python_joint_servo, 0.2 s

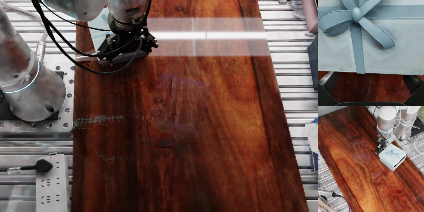R joints -50 -28 66 153 -54 57 -42, 262 97 49, -8 -3 -100, 95 29 -9, 96. Camera 358 -353 828, -1 37 -93, 100 0 -1
arm.servo_j([-0.881, -0.492, 1.159, 2.663, -0.944, 0.994, -0.727])
arm.gripper.move(0.096)

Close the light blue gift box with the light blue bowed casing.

arm.servo_j([-0.871, -0.494, 1.165, 2.660, -0.942, 0.992, -0.717])
